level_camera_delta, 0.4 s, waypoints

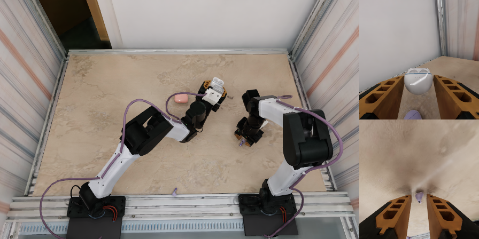R 267 932 434, -7 100 -7, 72 0 -70, 26. L 151 820 623, 46 -10 88, 88 22 -43, 49. Camera 950, 0 87 50, 100 -1 0

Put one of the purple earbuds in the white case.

R505505506503499496501 L500500500500500500457
